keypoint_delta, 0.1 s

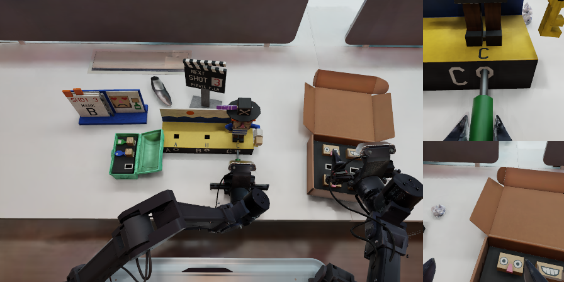R 354 662 308, -9 35 93, 100 3 8, 69. L 94 847 344, 3 34 94, 100 -1 -3, 16. Camera 876, 1 89 46, 100 -1 0

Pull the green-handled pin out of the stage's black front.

R500500500496500500505500500 L500498500495499501504500501
